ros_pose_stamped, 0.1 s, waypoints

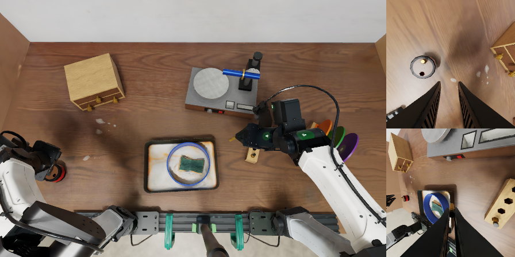R 268 -114 138, 28 53 -80, 0 -83 -56, 10. L 203 492 117, 32 22 -92, 89 -42 21, 31. Camera 64 35 786, 34 0 -94, 0 -100 0
right_pose: {position: {x: 0.2683, y: -0.1138, z: 0.1381}, orientation: {x: -0.947, y: 0.042, z: -0.134, w: 0.288}}
right_gripper: {position: 0.0098}
left_pose: {position: {x: 0.2025, y: 0.4924, z: 0.1168}, orientation: {x: -0.819, y: -0.540, z: -0.196, w: 0.003}}
left_gripper: {position: 0.0307}

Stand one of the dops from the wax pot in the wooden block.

right_pose: {position: {x: 0.2894, y: -0.1763, z: 0.1261}, orientation: {x: -0.973, y: -0.083, z: -0.181, w: 0.116}}
right_gripper: {position: 0.0000}
left_pose: {position: {x: 0.1697, y: 0.5434, z: 0.1012}, orientation: {x: -0.831, y: -0.488, z: -0.233, w: 0.128}}
left_gripper: {position: 0.0319}
